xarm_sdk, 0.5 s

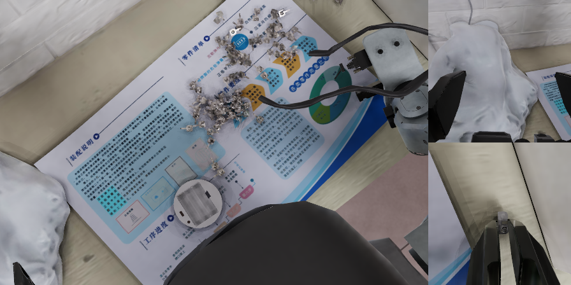R 167 -335 15, 51 -46 -73, -27 -89 37, 8. L 220 225 173, 93 -20 -32, -21 -98 0, 82. Camera 115 13 717, 15 -12 -98, -60 -80 0
right.set_servo_cartesian([167.2, -334.9, 15.2, 152.9, -35.4, -0.6])
right.set_gripper_position(78)
left.set_servo_cartesian([220.2, 224.6, 172.5, 179.8, -71.4, -11.8])
left.set_gripper_position(850)

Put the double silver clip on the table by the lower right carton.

right.set_servo_cartesian([168.2, -335.0, 16.5, 152.7, -35.6, -0.5])
right.set_gripper_position(234)
